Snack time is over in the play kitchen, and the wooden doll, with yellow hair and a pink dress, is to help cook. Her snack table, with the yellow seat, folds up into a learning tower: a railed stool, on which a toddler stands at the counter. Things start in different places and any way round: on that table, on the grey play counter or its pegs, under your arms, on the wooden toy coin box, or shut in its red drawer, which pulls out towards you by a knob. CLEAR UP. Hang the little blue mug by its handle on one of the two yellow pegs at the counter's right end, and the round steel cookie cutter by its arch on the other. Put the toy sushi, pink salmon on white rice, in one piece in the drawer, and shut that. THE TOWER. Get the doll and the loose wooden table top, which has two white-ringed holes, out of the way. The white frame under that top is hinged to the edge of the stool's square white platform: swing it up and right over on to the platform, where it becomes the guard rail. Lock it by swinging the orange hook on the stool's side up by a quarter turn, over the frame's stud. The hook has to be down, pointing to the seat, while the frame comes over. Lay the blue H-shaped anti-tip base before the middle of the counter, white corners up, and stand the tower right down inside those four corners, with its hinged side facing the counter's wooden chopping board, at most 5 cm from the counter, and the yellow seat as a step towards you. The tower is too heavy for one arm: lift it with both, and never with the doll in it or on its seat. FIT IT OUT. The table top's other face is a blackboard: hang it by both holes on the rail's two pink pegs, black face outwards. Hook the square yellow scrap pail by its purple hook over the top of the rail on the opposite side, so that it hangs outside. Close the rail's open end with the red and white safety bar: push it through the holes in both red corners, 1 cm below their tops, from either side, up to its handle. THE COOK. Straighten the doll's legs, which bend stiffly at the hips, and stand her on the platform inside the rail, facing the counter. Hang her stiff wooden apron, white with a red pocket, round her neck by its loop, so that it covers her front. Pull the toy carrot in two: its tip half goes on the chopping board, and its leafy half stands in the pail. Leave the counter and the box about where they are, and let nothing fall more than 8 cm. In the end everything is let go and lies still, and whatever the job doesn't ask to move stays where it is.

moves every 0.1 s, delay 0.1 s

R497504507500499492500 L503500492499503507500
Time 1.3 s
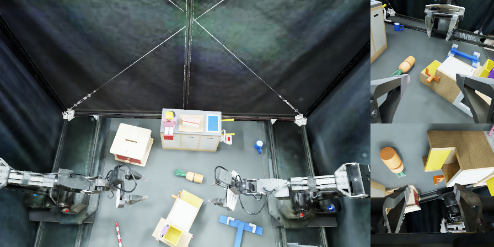C564 R526778310425566505475479405065 L466763309595531505488520597065

R494509515500498484500 L506500483499507513500
R490509521499498480500 L507494478500509517500
R489508523499498479500 L506491478500509517500
R489507522499497479500 L501488480501508518500
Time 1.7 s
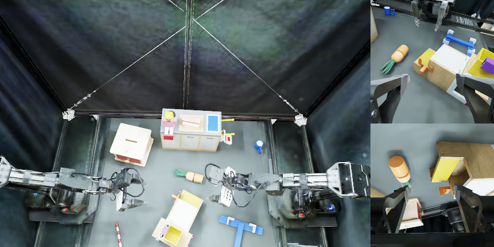C564 R525782314440580503474484405065 L467765304588547498492519598065

R489506523500496479500 L498486482502508518500
R488505523500496479500 L493483485503508518500
R488505524501496480500 L491482487503507518500
R489505523501496480500 L486479490504506518500
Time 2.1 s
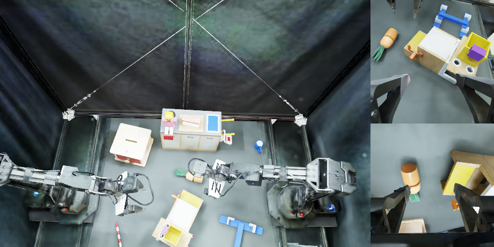C564 R522786321464593500474490404065 L465763297574567491497517598065

R489505524501496479500 L483478492505505518500
R489508524501496479500 L479474495505504518500
R489511524501496480500 L476473498506504518500
R492519517500497487500 L475471500506503517500
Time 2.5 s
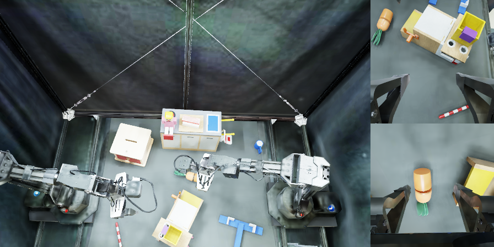C564 R520790327488599499476496403065 L459758294557582490500512599065

R495523510500498494500 L476472501506502515500
R495519507 L480475502505501512500
R495508505 L484479502504500509500
R496500504 L487481503503500506500
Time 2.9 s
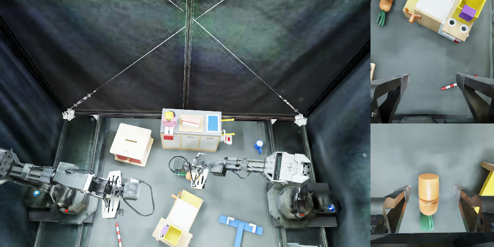C564 R518799331501600499478499403065 L450751294539592495501506600065

R498496504 L489483503502500505500
R498495503 L491485502502500504500
R499495503 L493487502502500503500
R499495503 L494488501
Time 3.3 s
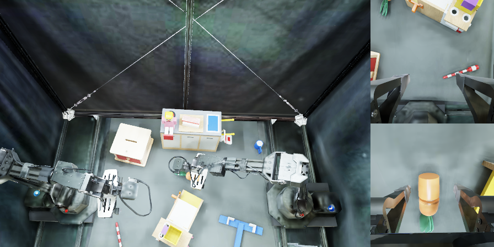C564 R518801331501600499478499403065 L445747295529596498501502600065

R498494503 L495488501501500501500
R498494503 L495488502501500502500
R499495503 L495488502
R499495503 L497491501
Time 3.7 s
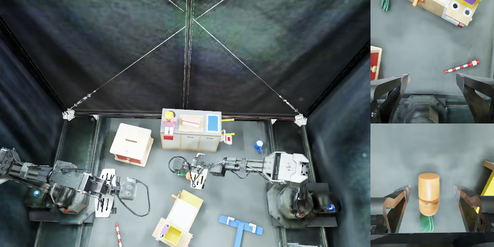C564 R518801331501600499478499402065 L442745295526597499501501600065

R499495503 L500493500
R498494503 L501494501
R498494503 L501493501
R499495503 L501493500
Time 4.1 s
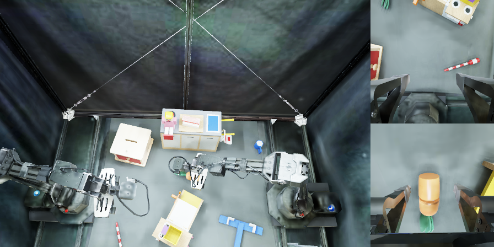C564 R518801331501600499478499402065 L442745295525597499501501600065

R498495502 L501493500
R498494502 L501493500
R498494503 L501494501
R498494503 L501494500
R498494502 L501493500
R498495502 L501494500
R498495502 L501493500
R498494502 L501494500
R498494503 L501494501
R498495502 L501494501
R498495502 L501494501
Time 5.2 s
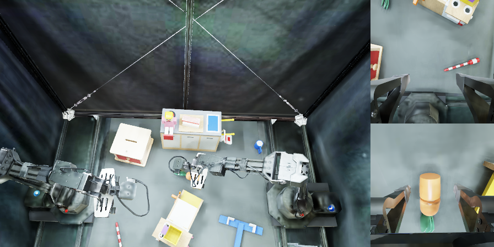C564 R518801331501600499478499402065 L442745295525597499501501600065

R498495501 L501494500
R498501501 L501494501
R498506502 L501493501
R499509502 L501494501
R502509501 L501494501
R503509501 L501494500
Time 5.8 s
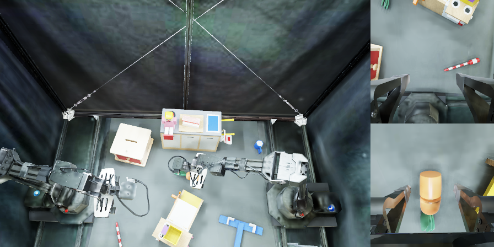C564 R517802332499600500478499402065 L442745295525597499501501600065

R503509500500499499500 L501494501
R502510500 L501494501
R503511501 L501494500
R503511501 L501493501
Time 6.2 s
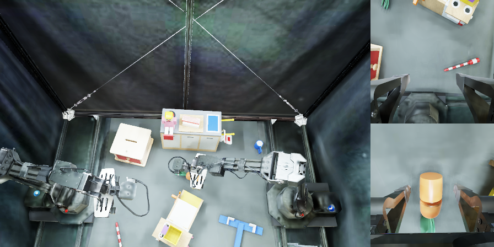C564 R517805332499600500479500402065 L442745295525597499501501600065

R503507500 L501493500
R503505501 L501494501
R503503500 L501494500
R502502501 L501494501
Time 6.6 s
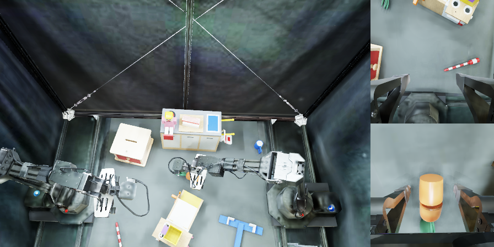C564 R517806332499600500479500402065 L442745295525597499501501600065

R502502500 L501494501
R503502500 L501494501
R503502500 L501494500
R503502501 L501493500
R502501500 L500495501
R503502500 L500495501
R503502500 L500495501
R502502500 L500495501
R502501500 L501496501
R502501500 L501495501
R502501500 L501496501
R502501500 L500496501
R502501500 L500496501
R503502500 L501496500
L501496501
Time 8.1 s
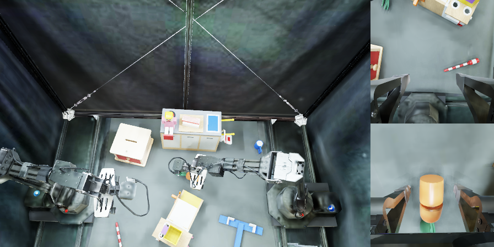C564 R517807332499600500479500402065 L442744295525597499501501600065

L501496501
L500495501
L500496501
R500501500501500500460 L500496501
R500500500501500500460 L500496501
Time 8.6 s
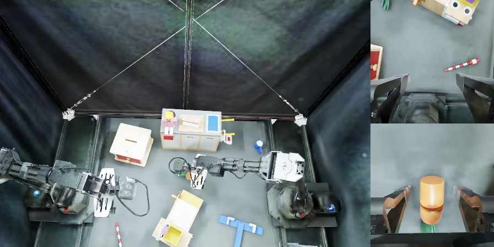C564 R517807332500600500479500402058 L442744295525597499501501600065

R500501499500500500460 L501496500
R499500499500500500466 L500496501
R499500499500500500466 L500496501
R499500499500500500466 L500496501
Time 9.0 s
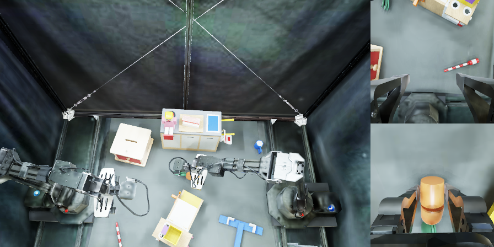C564 R517807333500600500480500402035 L442744295525597499501501600065

L500496501
L500496501
L501496500
L501497501
L500497501
L500497501
L500497501
L500497500
L501497501
L500497501
L501497501
L500497500
L500497500
L500497501
R500487500 L500497501
R500475499 L500497501
R511466496 L500497500
R520462492501499503490 L501497501
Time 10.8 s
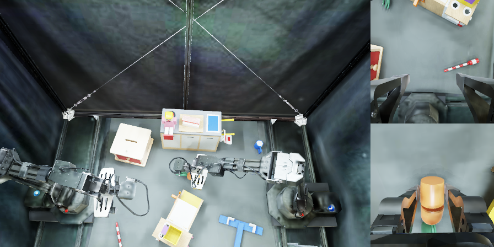C564 R519804332502600500480500402035 L442744295526597499501501600065

R532471489501498503490 L501497500
R538482487 L500498501
R540488487500498501490 L500498501
R527491491 L500498501
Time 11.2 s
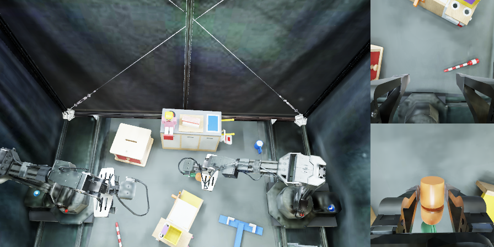C564 R530796328501600500480500402035 L442743295526597499501501600065

R528492490500497501490 L500498500
R533493488500497501490 L500498500
R538492487500497501490
R527494490
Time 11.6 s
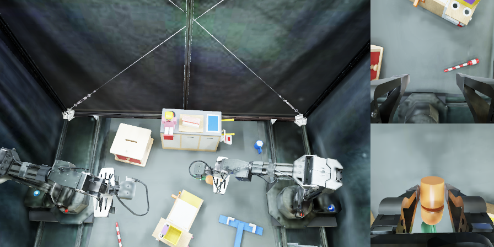C564 R539794326501600500482500402035 L442743295526597499501501600065

R528495490500498501490
R533495488500497501490
R539494487500497500490
R528497490
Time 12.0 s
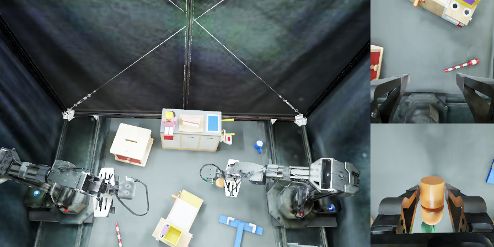C564 R551792321500600500484500401035 L442743295526597499501501600065

R528498490500497500490
R530500490
R530501490
R526502491500498499490
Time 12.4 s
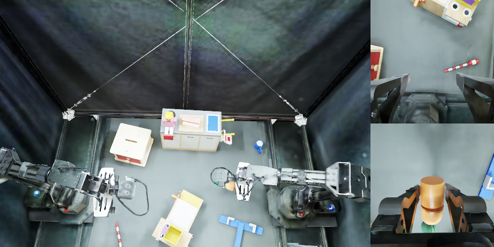C564 R560791319499600501486500401035 L442743295526596499501501600065

R520502493
R513507496
R508511498
R505513499
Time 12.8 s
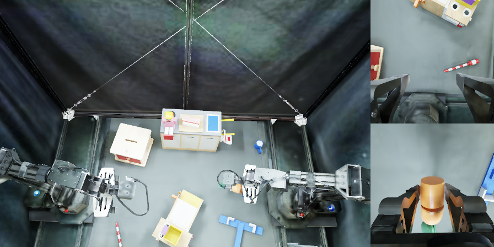C564 R567791316499600501487500401035 L442743295526596499501501600065

R504512499
R504512499
R503512499
R503512499
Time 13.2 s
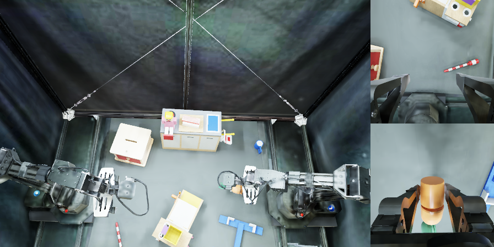C564 R567794316498600501488501401035 L442743295526596499501501600065

R504510499
R503506499
R504505499
R504504499
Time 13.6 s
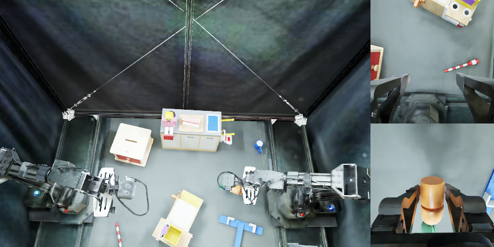C564 R567796316498600501488501401035 L442743295526596499501501600065

R504504499
R503503499
R503503499
R503503500
R504504499
R504503500
R503503499
R503503499
R503503500
R503503500
R503503499
R502508499501499507490
R501514499502499515490
R500516500502499520490
R501517501502500521490
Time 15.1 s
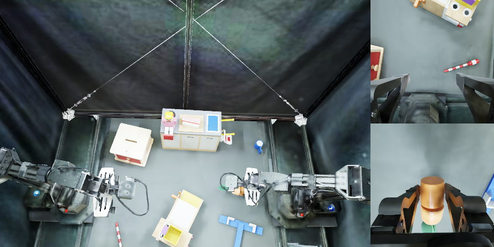C564 R567799315487599502490501401035 L442743296526596499501501600065

R501515502502502520490
R501514501502502517490
R501512501501502514490
R503512501501502512490
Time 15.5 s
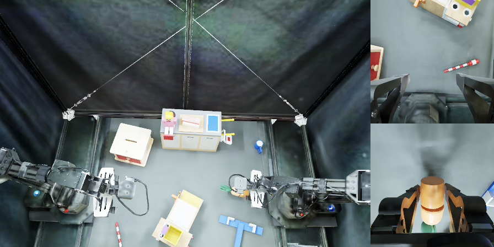C564 R566803315466594504490501400035 L442743296526596499501501600065

R503511502501503512490
R504512501501503511490
R503508502500505508490
R505508502498506505490
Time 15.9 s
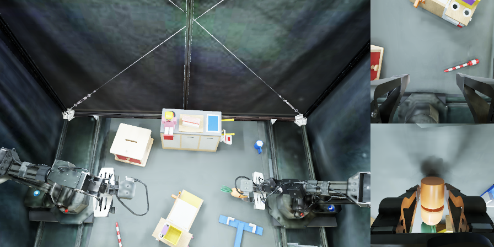C564 R565805315449586505494502400035 L442743295526596499501501600065

R506508502498505501490
R506507502497506500490
R506506501498504498490
R506506501498503498490
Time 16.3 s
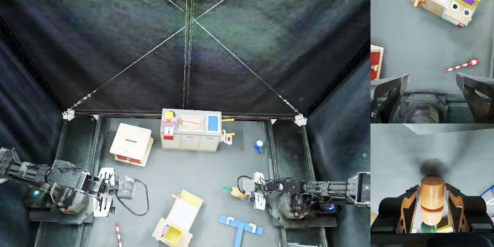C564 R565806315445583506491501400035 L442743295526596499501501600065

R506506500499502498490
R507506500499501498490
R506506500499501497490
R507506500499501497490
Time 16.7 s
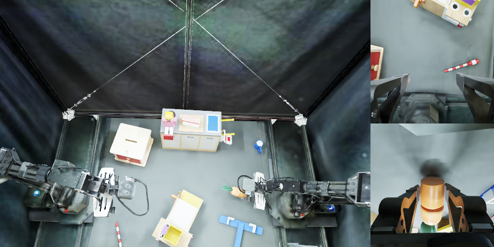C564 R565806315444583506490501401035 L442743295526596499501501600065

R506505500499501497490
R506505500499502498490
R505505500
R505505500
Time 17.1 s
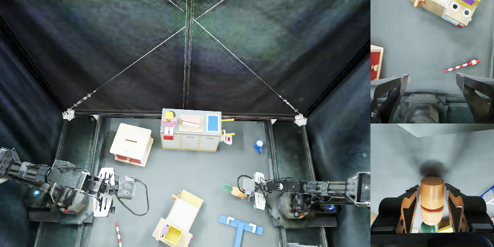C564 R565806315445583506489500401035 L442743295526596499501501600065

R506505499
R506506499499500497490
R506505499
R506506499499501497490
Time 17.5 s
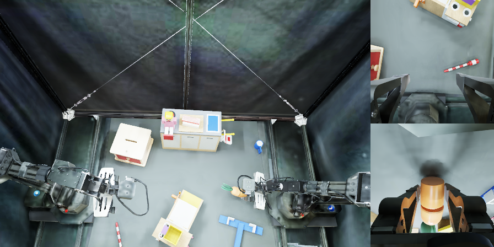C564 R565806316445583506489501401035 L442743295526596499501501600065

R506505499
R505505499
R505505499
R505505499
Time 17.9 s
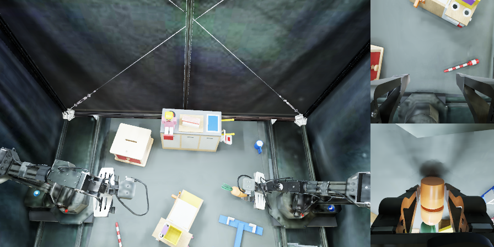C564 R565806316445583507489500401035 L442743295526596499501501600065

R505505499
R504505498498499495490
R503505500498500491490
R502505498498498488490
R503505500500497487490
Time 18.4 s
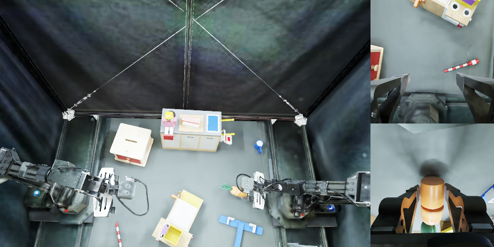C564 R565806316448585506485498401035 L442743295526596499501501600065

R502505500501495484490
R501505501500495481490
R500505502499495479490
R500504502499497478490
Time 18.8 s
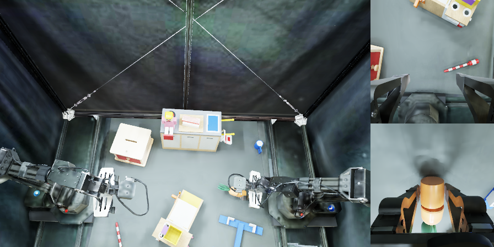C564 R564806316464593504487499401035 L442743295526596499501501600065

R500504502499498479490
R499503502498498479490
R499502502499499486490
R500501501499500493490
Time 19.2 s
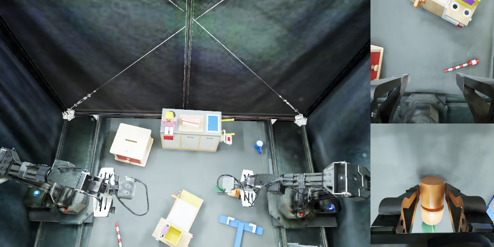C564 R564807316486599501489500401035 L442743295526596499501501600065

hold
hold
hold
hold
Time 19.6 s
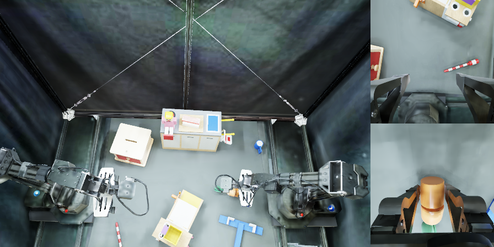C564 R564807316492600501489500401035 L442743295526596499501501600065

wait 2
R499500501500500501519
R499500501500500500519
R499500501500500501516
hold
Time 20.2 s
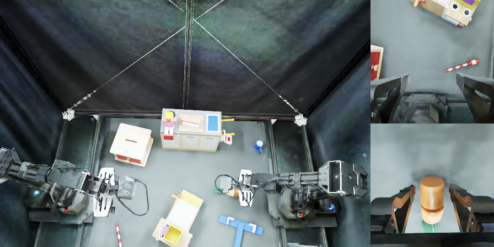C564 R564807316492600501489500401050 L442743295526596499501501600065

hold
hold
hold
R502486500
